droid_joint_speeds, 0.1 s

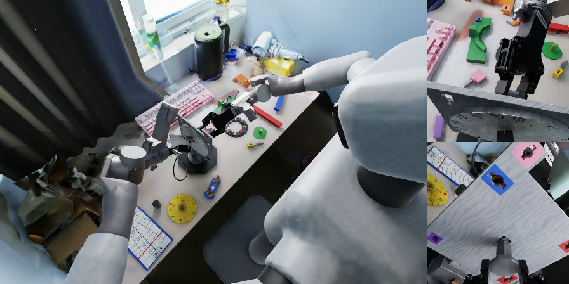R joints 63 50 -98 -80 15 -46 12, 433 -34 135, 14 97 -21, 71 5 70, 31. L joints -67 53 83 -99 -59 24 -35, 435 33 158, 12 -81 -57, -97 -22 11, 0. Camera 91 256 798, 37 -36 -85, -69 -72 0

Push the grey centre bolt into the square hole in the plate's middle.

[-0.01, -0.03, 0.00, 0.01, -0.02, 0.02, -0.03, 1.00, 0.00, 0.00, 0.00, 0.00, 0.00, 0.00, 0.00, 1.00]
